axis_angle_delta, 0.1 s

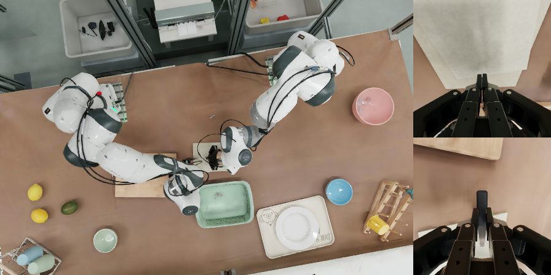R 352 -110 48, -57 1 -82, -82 2 57, 12. L 355 -1 48, -5 -42 -91, 98 -18 3, 4. Camera 344 -4 1380, -7 1 -100, 18 98 0

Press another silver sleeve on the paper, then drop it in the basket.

right position: -1.3 -2.8 1.7; rotation: -0.42 -0.06 0.90 0.9; gripper: 0.0
left position: 3.4 2.0 3.9; rotation: -0.24 -0.17 -0.96 4.8; gripper: 0.0
